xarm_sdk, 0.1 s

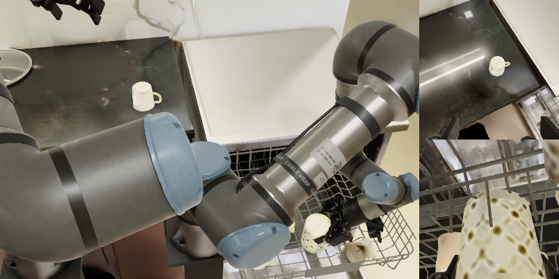R 146 -532 -275, 18 68 -71, -97 25 1, 84. L 304 42 374, 43 -21 -88, -42 -91 1, 88. Camera -593 -97 805, 74 -11 -67, -15 -99 0
right.set_servo_cartesian([146.5, -531.9, -275.2, 179.6, 44.9, -104.9])
right.set_gripper_position(811)
left.set_servo_cartesian([303.6, 42.2, 373.5, 179.6, -28.7, -24.7])
left.set_gripper_position(850)

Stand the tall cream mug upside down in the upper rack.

right.set_servo_cartesian([146.6, -532.1, -275.4, 179.6, 44.9, -105.0])
right.set_gripper_position(460)
left.set_servo_cartesian([303.6, 42.2, 373.5, 179.6, -28.7, -24.8])
